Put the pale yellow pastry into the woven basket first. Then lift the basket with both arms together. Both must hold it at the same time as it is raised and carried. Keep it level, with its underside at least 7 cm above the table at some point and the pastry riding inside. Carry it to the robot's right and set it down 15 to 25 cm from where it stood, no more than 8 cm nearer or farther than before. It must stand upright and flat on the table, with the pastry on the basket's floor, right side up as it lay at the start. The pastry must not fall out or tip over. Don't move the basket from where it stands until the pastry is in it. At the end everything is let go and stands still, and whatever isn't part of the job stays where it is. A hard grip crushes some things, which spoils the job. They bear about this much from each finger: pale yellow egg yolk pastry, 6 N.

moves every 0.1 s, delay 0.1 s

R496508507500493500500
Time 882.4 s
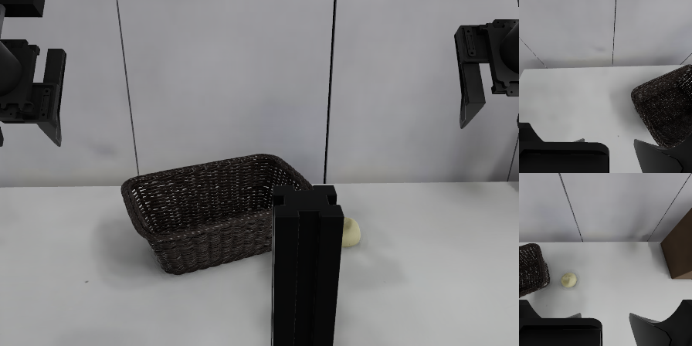C525 R574555402498568573600499503074 L424560399500569573600501499073

R492516514499487499500
R484529525498475498500
R479544532495465497500
R477552533494458497500
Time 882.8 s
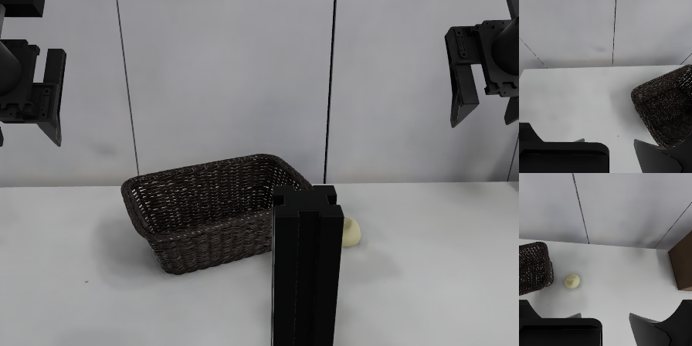C525 R571557407489567573599498516074 L424560399500569573600501499073

R476551531495454497500
R474543528497452498500
R473535529499450498500
R473531528500450499500
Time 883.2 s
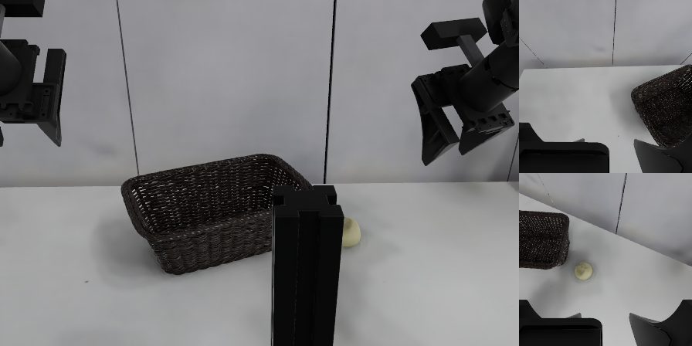C525 R564574418461574555580498559074 L424560399500569573600501499073

R474535522499450499500
R472543515496451499500
R471548510494451498500
R468552506493451498500
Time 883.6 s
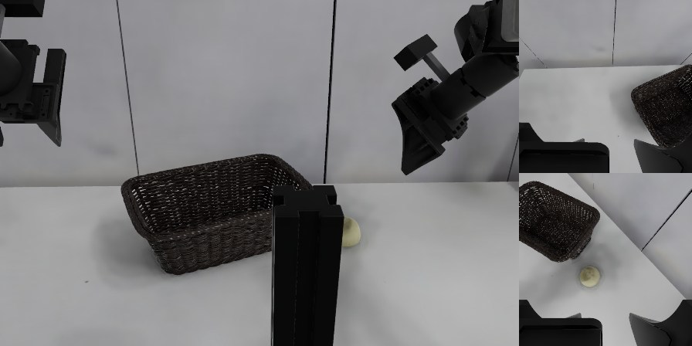C525 R559582429444574537551496586074 L424560399500569573600501499073

R463554503492450498500
R463549494492461500500
R468543488493472501500
R480528480493484501500
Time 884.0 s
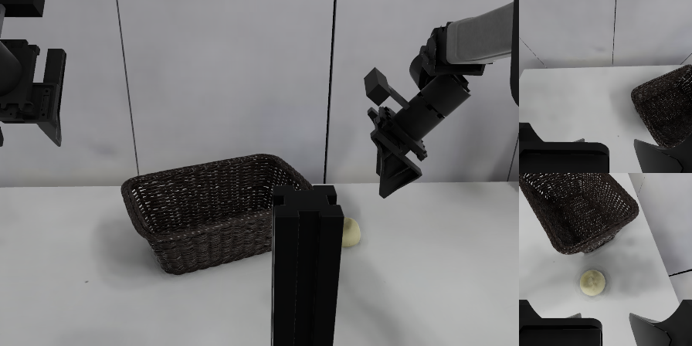C525 R548598435437577506507498600074 L424560399500569573600501499073

R490516485495491501500
R495509491496495501500
R497509493496497501500
R497509493495498501500
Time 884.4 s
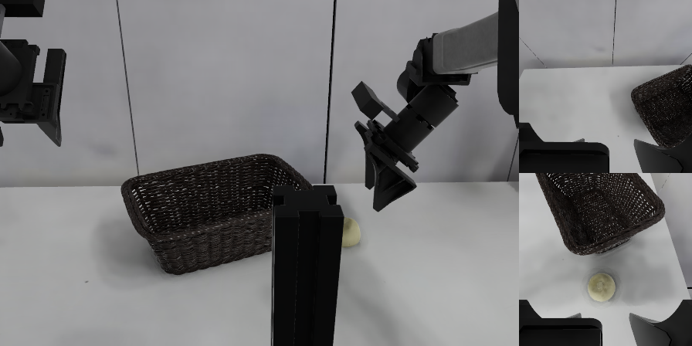C525 R546599433437578502501498600074 L424560399500569573600501499073

R497511492495498501500
R497511492495499501500
R498508493496499501500
R498504496
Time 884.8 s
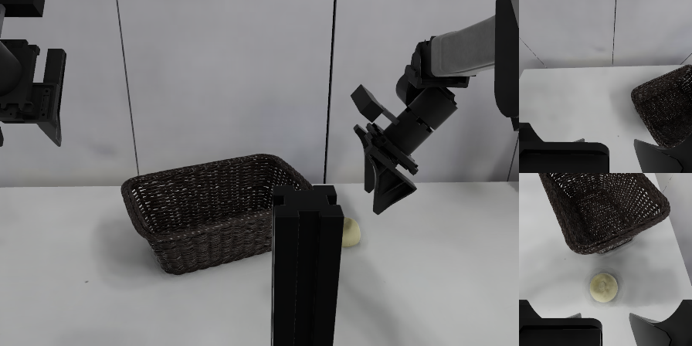C525 R546601432436577499500501600074 L424560399500569573600501499073

R498502497
R499501499
hold
hold
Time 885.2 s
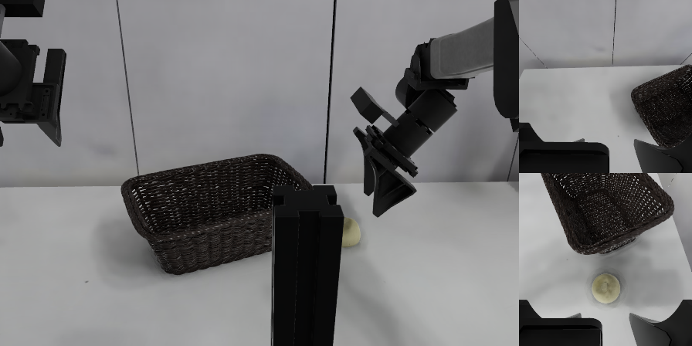C525 R545601431436577498499502600074 L424560399500569573600501499073

R493508501
R487514502
R479524502
R475533502
R477533504
R480530507501503500500
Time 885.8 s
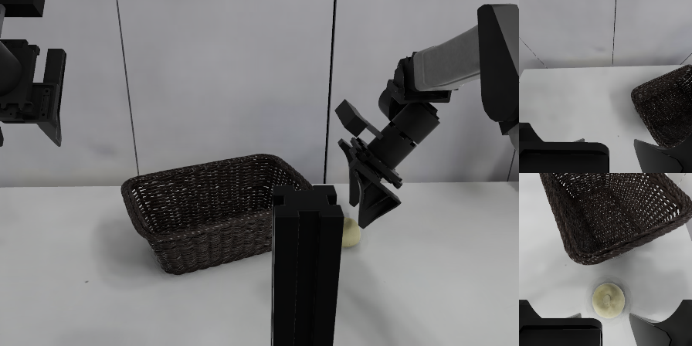C525 R538609429436577494496504600074 L424560399500569573600501499073

R486522509502504500500
R490517509503504500500
R495510507502503499500
R499507506502503499500
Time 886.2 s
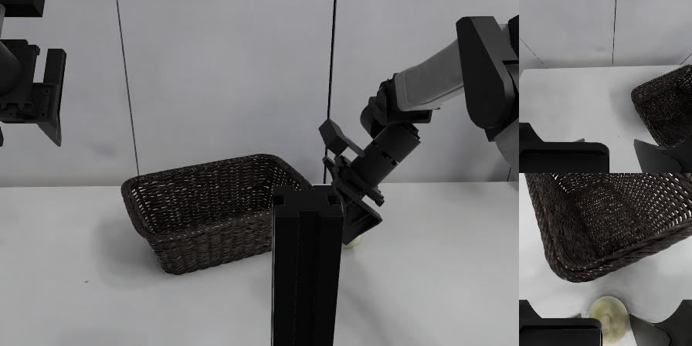C525 R533614430436576496497503600074 L424560399500569573600501499073

R501504504
R503503503
R503503502500502499495
R503502502500502499495
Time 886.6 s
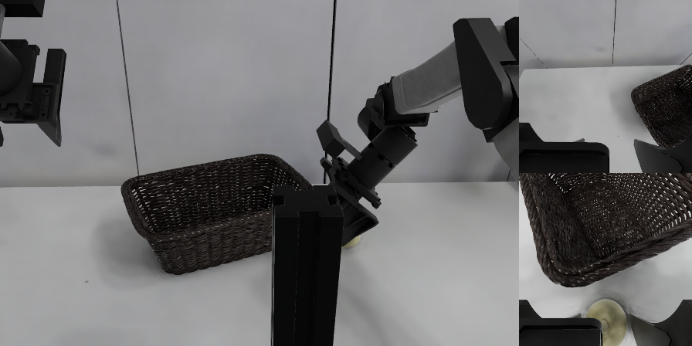C525 R532615431435576497498502600072 L424560399500569573600501499073

R503502502500502499495
R503502502500501499495
R503502501500501499495
R503502500500501499495
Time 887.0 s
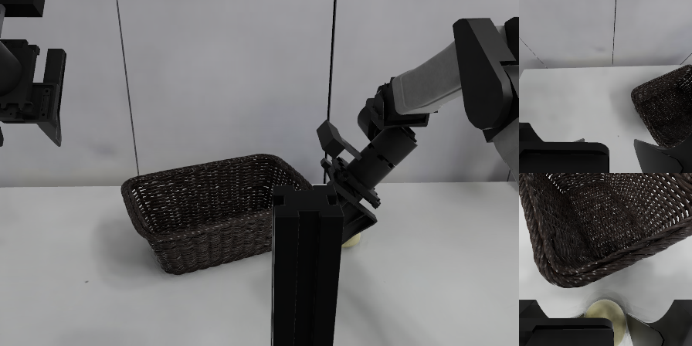C525 R532615431435576498499502600059 L424560399500569573600501499073

R502502500500501499495
R502501500500500499495
hold
hold
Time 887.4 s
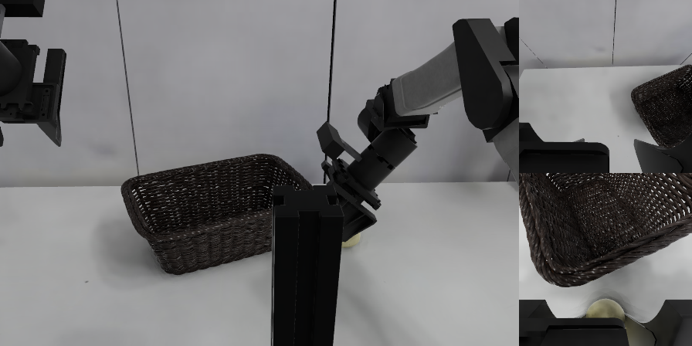C525 R533616431436577498499502600055 L424560399500569573600501499073

hold
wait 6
R502489500500500500495
R504480501500500500495
R508459501501504500495
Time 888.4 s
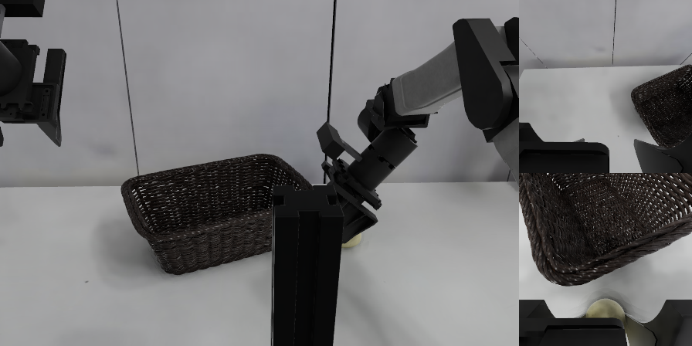C525 R533615430437577497499504600053 L424560399500569573600501499073

R510440502502508501495
R510420502502518501495
R507401505504527501495
R485399505505535501509
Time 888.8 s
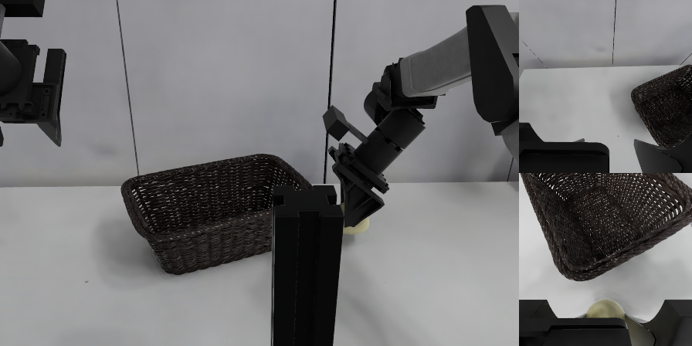C525 R536605429438578500508506599053 L424560399500569573600501499073

R465408503505541501500
R442437500503544502500
R424463496501546503500
R421485495499548503500
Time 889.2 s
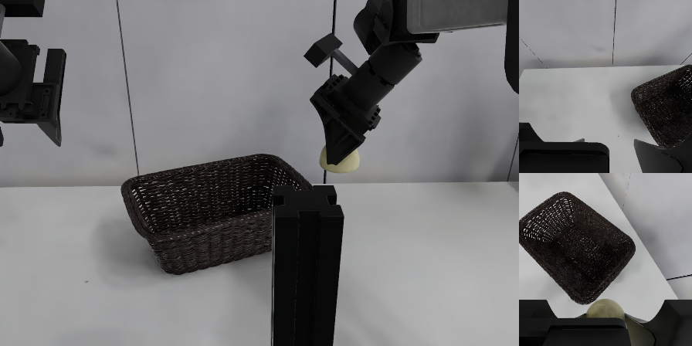C525 R525579430444579526541499591053 L424560399500569573600501499073

R425493499500551503500
R429496505502550503500
R430499511503549504500
R441518516504539504500
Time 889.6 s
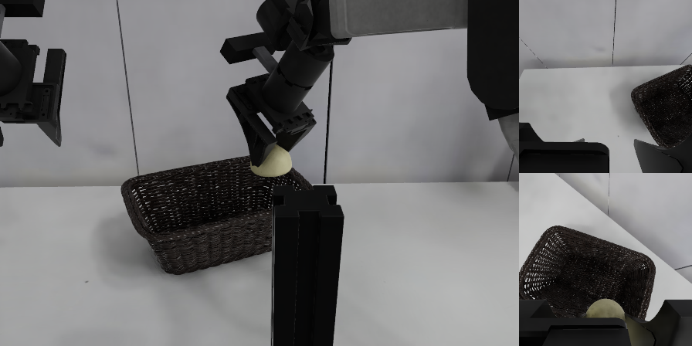C525 R494578424461580546576499565053 L424560399500569573600501499073

R454536515502529503500
R478543512500519502500
R490539516501513502500
R496518514503509504500
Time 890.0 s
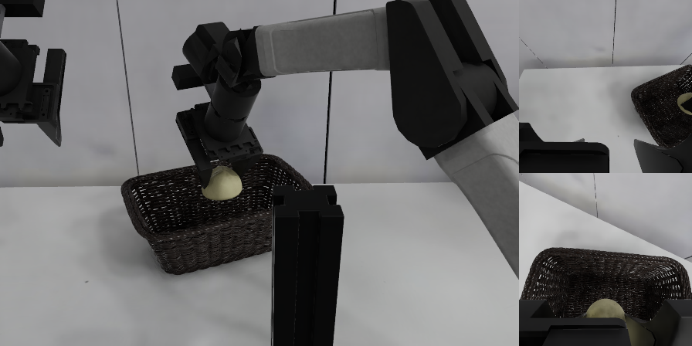C525 R482593425473581552587497549053 L424560399500569573600501499073

R496501512505506505500
R496495510504504505500
R497496507503503504500
R498497505502502504500
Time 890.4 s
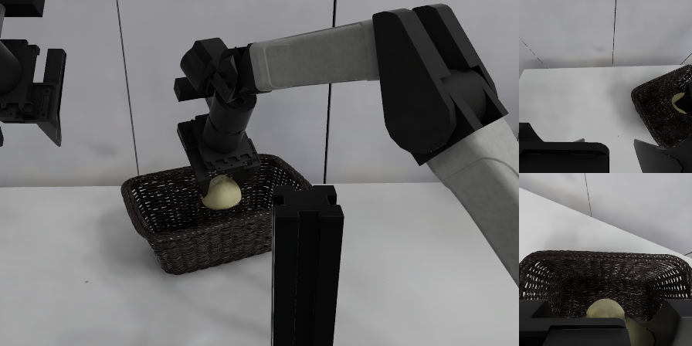C525 R482594427474580555589497546053 L424560399500569573600501499073

R498497505502502503500
R499497504502501503500
R499496502
R500496501
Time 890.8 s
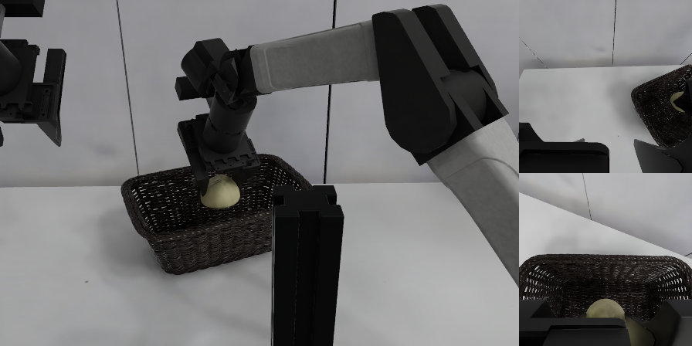C525 R481595428473578556590499544053 L424560399500569573600501499073

R500494500
R499492500
R499492500
R499493499
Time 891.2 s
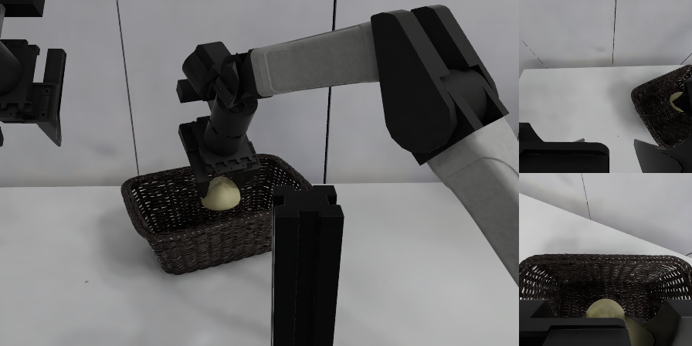C525 R481595428473578556590499544053 L424560399500569573600501499073

R499493499
R500493499
R500495499
hold
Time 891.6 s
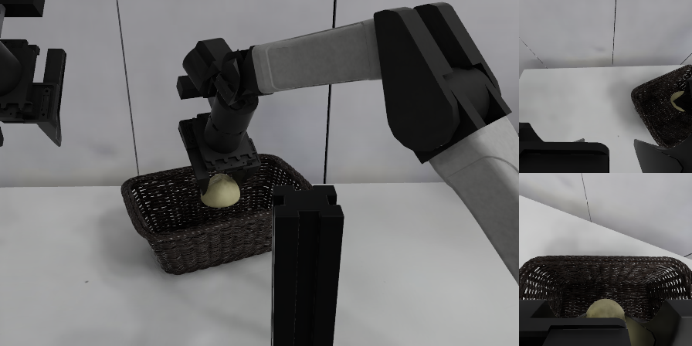C525 R481593428473577557590499544053 L424560399500569573600501499073

R500502499
R500504499
R500504499
R499513501
R498522503
R497537505
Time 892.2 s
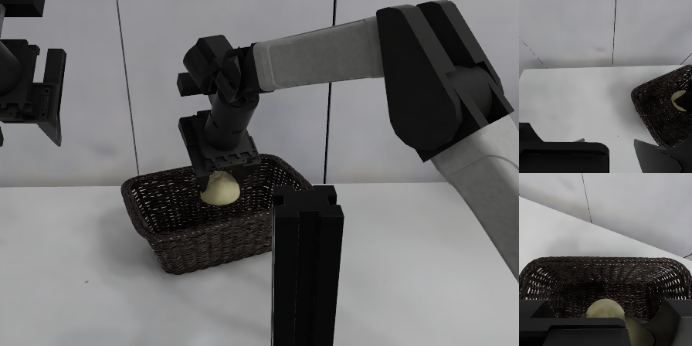C525 R481593428472577557590500544053 L424560399500569573600501499073

R496550508
R496554508
R497555508
R498548505498500498500
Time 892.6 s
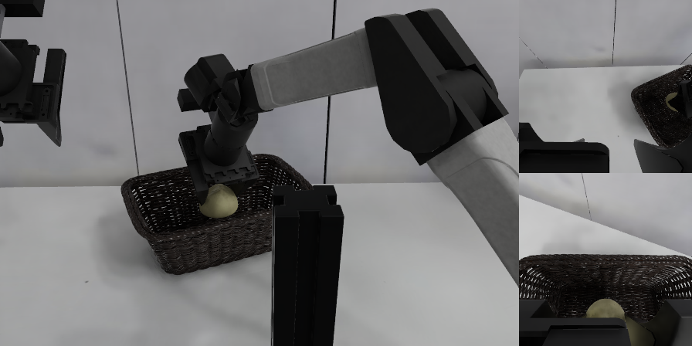C525 R480603430472577558590500544053 L424560399500569573600501499073

R498539505
R498529505
R499524503
R500523502498500498521
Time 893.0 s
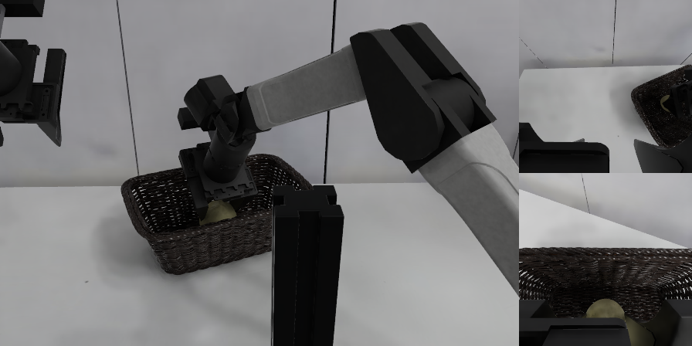C525 R479607431471576558590500544053 L424560399500569573600501499073

R501523500498500498521
R502524500497500497512
R502523500497500497500
R502522499497500497500
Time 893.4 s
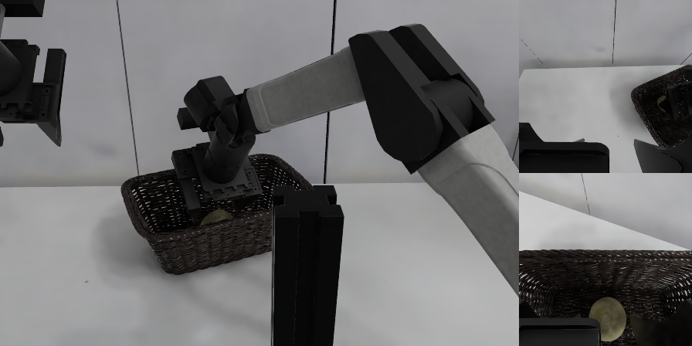C525 R479610431472577558590500544075 L424560399500569573600501499073

R501512500
R499498501
R498492502
R499494501
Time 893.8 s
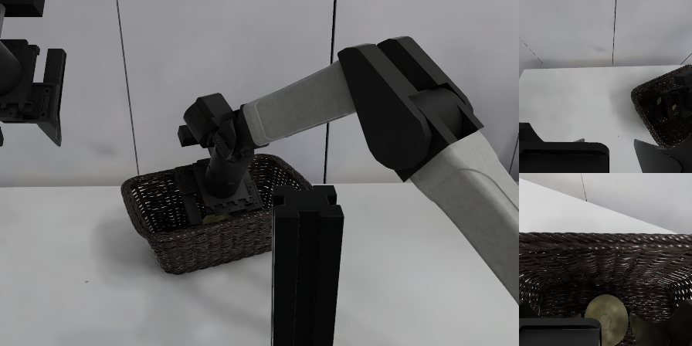C525 R480614430473578556590499544074 L424560399500569573600501499073

R499494501
R499495501
R500496500
R500497500
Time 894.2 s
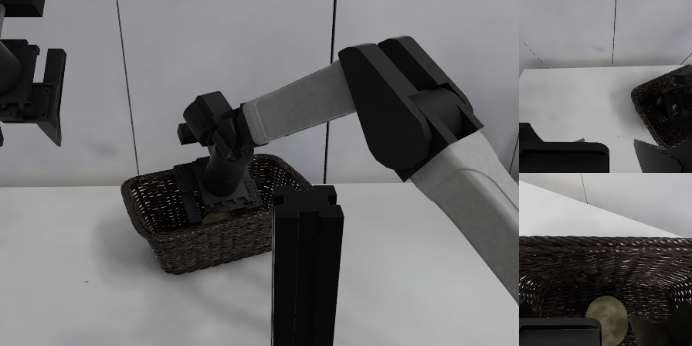C525 R480614431473578556590500544074 L424560399500569573600501499073

R501497499
R501498499
R501497500
R500497500
R500497500
R500497500
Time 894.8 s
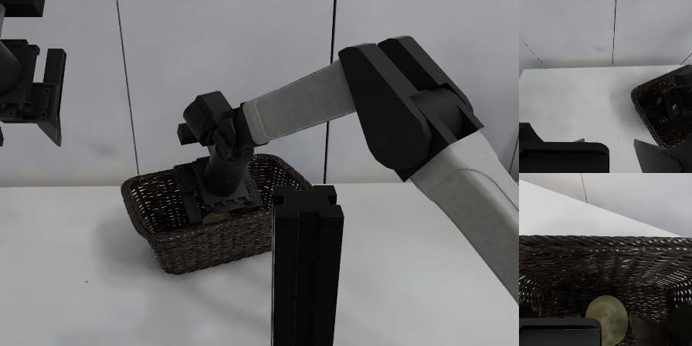C525 R480614431473578556590499544074 L424560399500569573600501499073

R500497501
R500497501
R500497501
R500487500
R501477499
R502456497
R501436497
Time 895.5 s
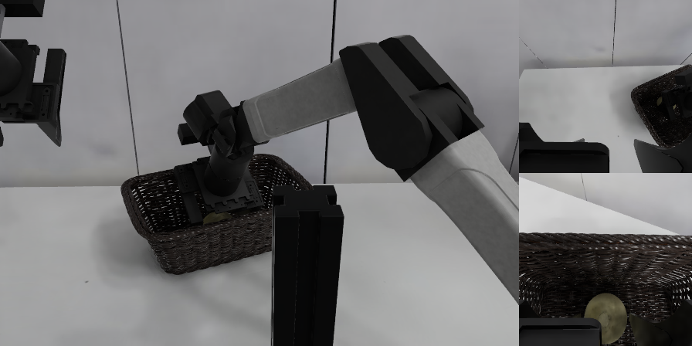C525 R481612430474580555590499544074 L424560399500569573600501499073

R503419498501500506500 L508506506498498497500
R506412497499499509500 L515513512496495495500
R525426502496499511500 L530526523489488488500
R542445509493498512500 L540537533484482482500
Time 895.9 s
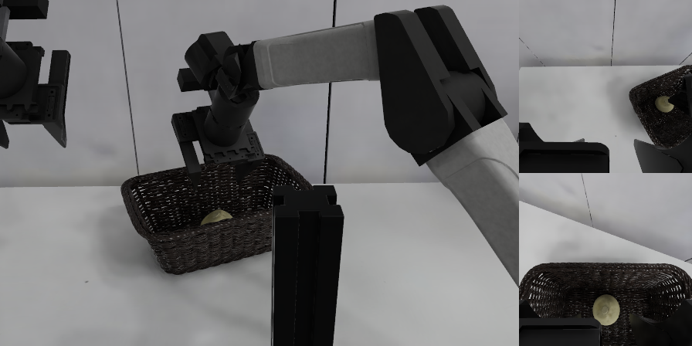C525 R480588431468575558589503545074 L427562400501570571600498501073

R559477517490498512500 L545545538481477478500
R566499524489497511500 L545550534480474476500
R563512525489495511500 L535544523483477480500
R556517521490493511500 L526536514487481484500
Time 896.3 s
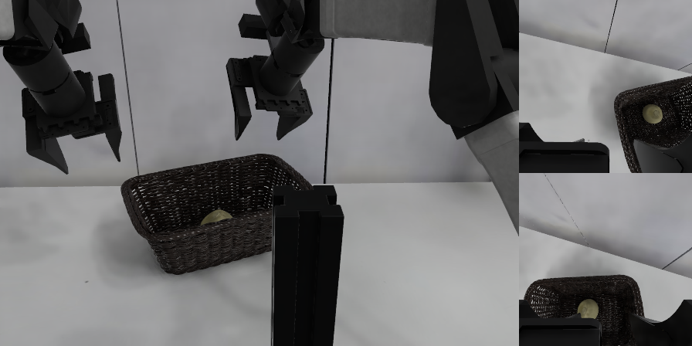C525 R504575444461573556590518540074 L441578414505583556595479523073

R535523511492491509500 L515520506493487489500
R518530506493491507500 L510508504497492493500
R499531499494492505500 L508502504499496496500
R488531496494493503500 L506502503499498497500
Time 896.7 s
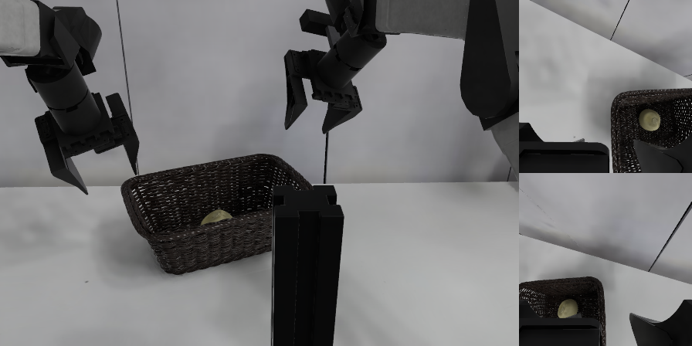C525 R518574450455572553588525540074 L443582414505585552590474534073

R489530496495495502500 L506503503
R491527498495496501500 L505503503
R491526498496497501500 L505503503
R492525498496497501500 L503503502
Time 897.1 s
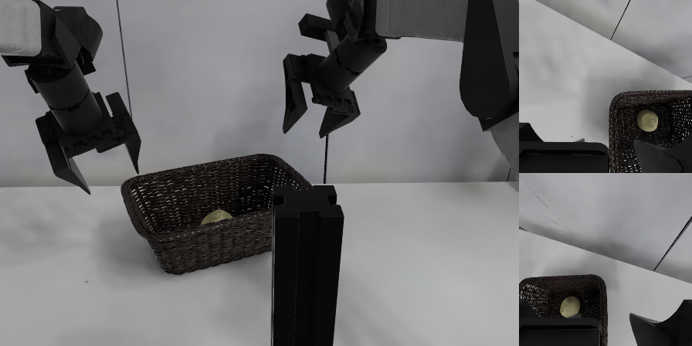C525 R517576449452572550586528543074 L444582415506585552589472536073

R493522498496498500500 L502501501
R495515498497498500500
R496506499
R499498500
